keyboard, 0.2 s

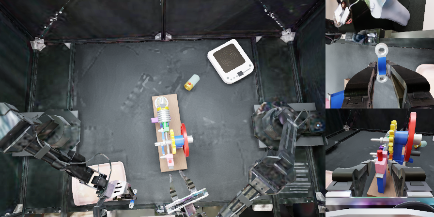R 47 900 -28, -39 22 90, 92 5 39, 29. L -119 978 -113, 67 61 -41, -72 68 -15, 11. Camera 1053, 0 97 23, 100 0 0

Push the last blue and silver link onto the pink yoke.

L> d15 r6 w18 i3 q2 l7 x11
